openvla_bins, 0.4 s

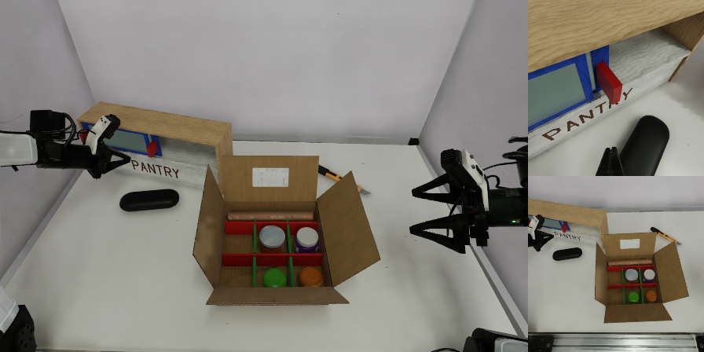R 261 57 546, -86 8 51, -35 63 -70, 85. L -356 -43 837, 65 1 76, 67 46 -58, 0. Camera 678, 2 -74 -67

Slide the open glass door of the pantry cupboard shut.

128 128 128 128 128 128 231 128 128 128 129 128 128 0
